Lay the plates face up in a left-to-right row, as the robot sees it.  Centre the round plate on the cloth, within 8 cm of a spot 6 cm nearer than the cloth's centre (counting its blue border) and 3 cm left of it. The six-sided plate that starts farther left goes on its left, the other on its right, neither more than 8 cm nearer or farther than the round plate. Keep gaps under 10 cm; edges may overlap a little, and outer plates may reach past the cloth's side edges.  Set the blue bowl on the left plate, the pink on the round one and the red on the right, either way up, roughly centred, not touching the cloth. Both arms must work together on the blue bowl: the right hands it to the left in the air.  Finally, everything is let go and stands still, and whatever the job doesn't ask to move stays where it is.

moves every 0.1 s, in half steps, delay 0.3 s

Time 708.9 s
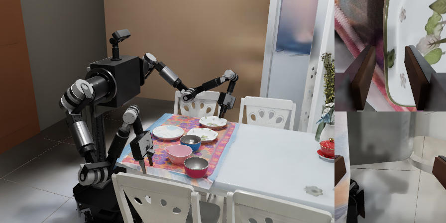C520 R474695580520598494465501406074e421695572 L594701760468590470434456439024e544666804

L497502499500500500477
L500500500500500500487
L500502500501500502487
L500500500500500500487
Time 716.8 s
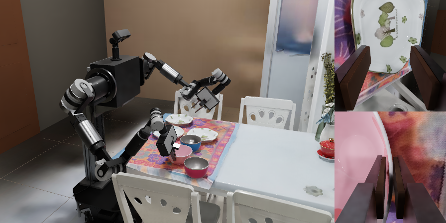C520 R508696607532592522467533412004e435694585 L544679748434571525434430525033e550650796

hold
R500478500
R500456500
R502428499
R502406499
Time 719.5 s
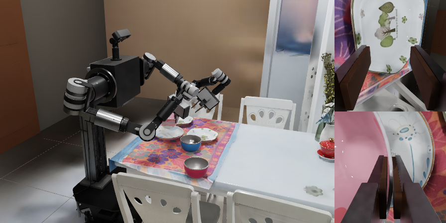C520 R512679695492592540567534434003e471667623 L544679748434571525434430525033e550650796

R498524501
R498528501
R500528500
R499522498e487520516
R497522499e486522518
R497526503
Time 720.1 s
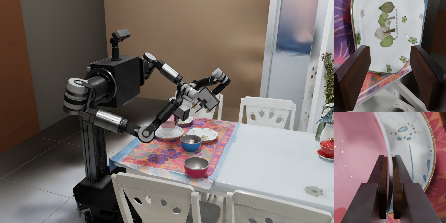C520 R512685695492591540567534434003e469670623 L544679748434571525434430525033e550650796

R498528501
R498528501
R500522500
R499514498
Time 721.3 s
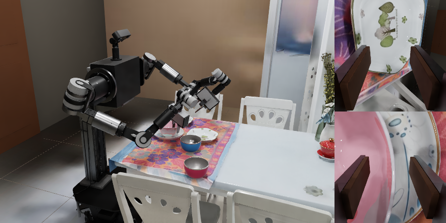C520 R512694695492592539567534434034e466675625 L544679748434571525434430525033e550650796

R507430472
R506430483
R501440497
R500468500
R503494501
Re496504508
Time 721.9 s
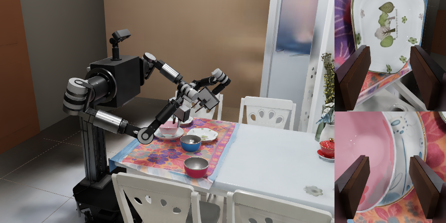C520 R512680691492592539567534434034e469669624 L544679748434571525434430525033e550650796

hold
hold
hold
hold
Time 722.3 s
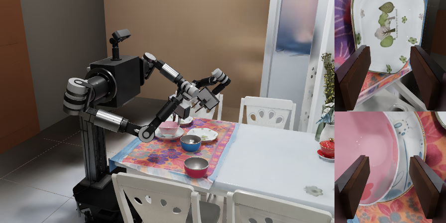C520 R512679691492592539567534434034e470668625 L544679748434571525434430525033e550650796

hold
R517508477500510496500e494512483
R559524414497534482500e477534445
R593540337490558467500e458556405
R592540290486568463500e441564388
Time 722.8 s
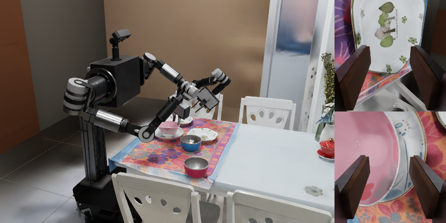C520 R514680690495592539565533432034e468670621 L544679748434571525434430525033e550650796

R567528293487562466500e436556398
R532516358490540478500e452536435
R507506446495516493500e480514475
R501502491
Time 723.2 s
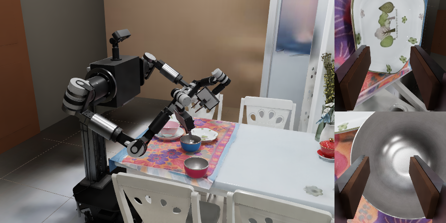C520 R533687649536590524533512406034e460679605 L544679748434571525434430525033e550650796

hold
hold
hold
R503510501500500500495
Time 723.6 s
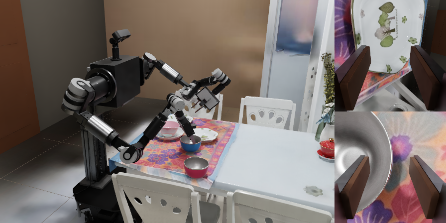C520 R534687642540590519526509404034e455683599 L544679748434571525434430525033e550650796

R508522504500500500495
R508526504
R508526504
R508528504e487518518
R507528502e488518519
R506522504
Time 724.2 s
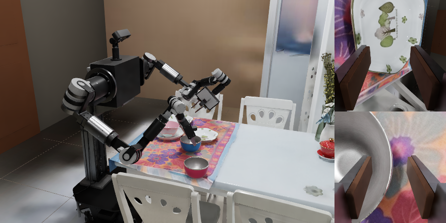C520 R536692643540590519526509404029e454685600 L544679748434571525434430525033e550650796

R501510502500500500471
R498502501500498500471
R500502500500500500495
hold
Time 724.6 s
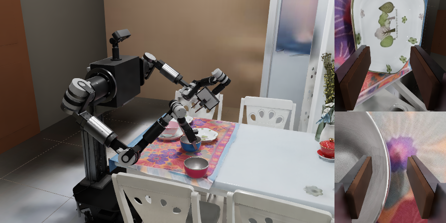C520 R537697643540590519526509404006e452687602 L544679748434571525434430525033e550650796

hold
hold
R500478500
R500456500
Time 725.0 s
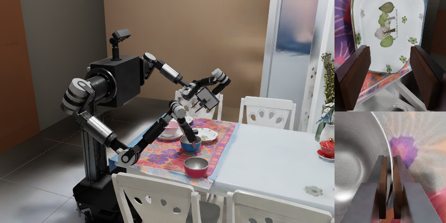C520 R537697643540590520526509404004e453686602 L544679748434571525434430525033e550650796

R503444501
R503440501
R502438499e529470519
R502438499e528470524
R501466504
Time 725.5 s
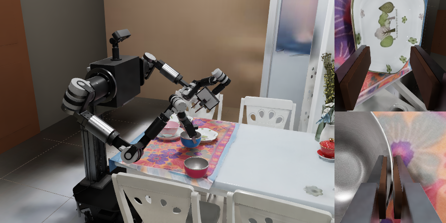C520 R537686643540590519526509404004e458682603 L544679748434571525434430525033e550650796

R503492501
hold
hold
R510502520e503500520
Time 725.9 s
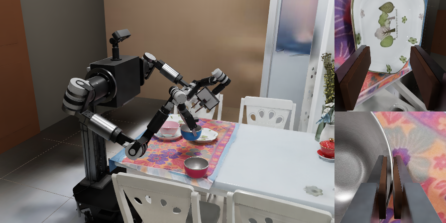C520 R537678643540590519526509404004e462677607 L544679748434571525434430525033e550650796

R529510572502506499497e513498570
R544516629503512501497e517494620
R540516656501512502497e514486644
R526512648498508501497e503484633
R510506601497504499497e497488589
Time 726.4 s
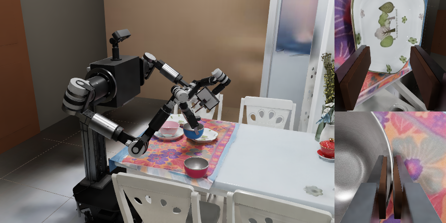C520 R544680658541590518520510403004e463677619 L544679748434571525434430525033e550650796

R500500540e497496533
R498500507
hold
hold
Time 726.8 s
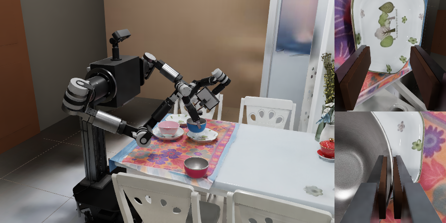C520 R547682679542590515516508402004e464675639 L544679748434571525434430525033e550650796

hold
L499500498502498499500e499500498
L501500491503494497500e498500494
L503500484506488493500e495500487
L503498475511480489500e493502481
L503498469514474486500e491500476
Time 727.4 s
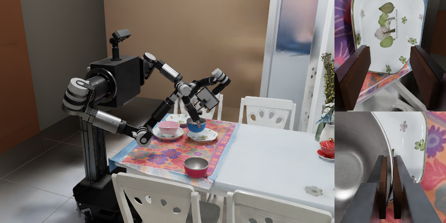C520 R547682679542590515516508402004e464674639 L544679747434571524432430523033e550650795

L503498463516470485500e488500473
L503496458518466485500e485500467
L504494454519462482500e483500466
L503492450519458482500e482498464
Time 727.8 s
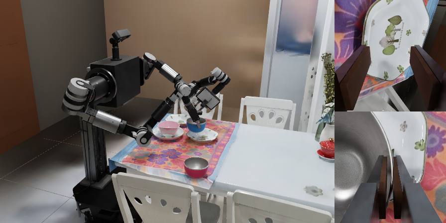C520 R547682679542590515516508402004e464674639 L545679741437576519423436501033e548650790

L503492450518456485500e480500463
L503492450518454487500e479498461
L500492449521452488500e477498462
L501490451519452489500e477496462
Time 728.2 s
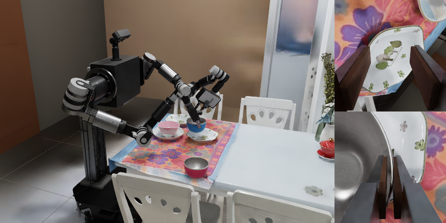C520 R547682679542590515516508402004e464674639 L547677730443581511421449466033e544650782

L499490453517452489500e476498464
L498490456516452492500e477498466
L497490458515456494500e477496468
L497492463515460494500e478494470
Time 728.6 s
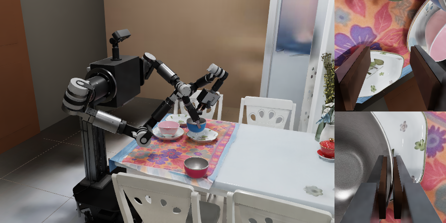C520 R547682679542590515516508402004e464674639 L547675719448585503437465431033e539649774

L497492469513464495500e479496474
L496494474510468498500e483496478
L498496477508474499500e487496482
L499496485506482500500e491496486
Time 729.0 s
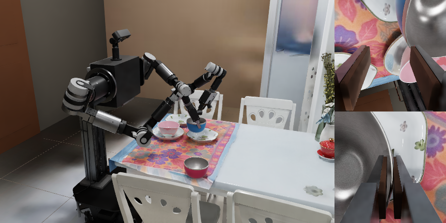C520 R547682679542590515516508402004e464674639 L547673711452588497462476411033e535649768

L497496493504490499500e495498493
Le499498496
hold
hold
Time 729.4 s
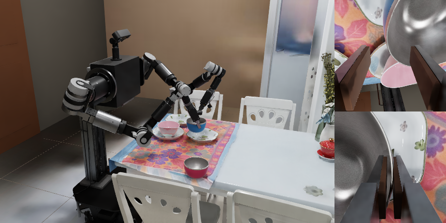C520 R547682679542590515516508402004e465674639 L546672708453588494475481405033e532648765

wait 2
R501460502
R501420504
R503446503
R503488501
hold
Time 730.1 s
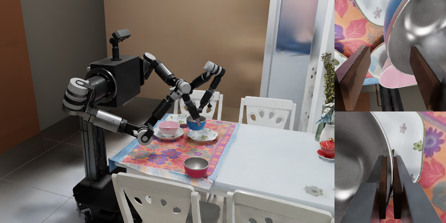C520 R547674680542590514516508402004e466671640 L546672708454588494475481405033e532648765

hold
L500500500501500502467
L500500500501500502467
L500500500500500500491
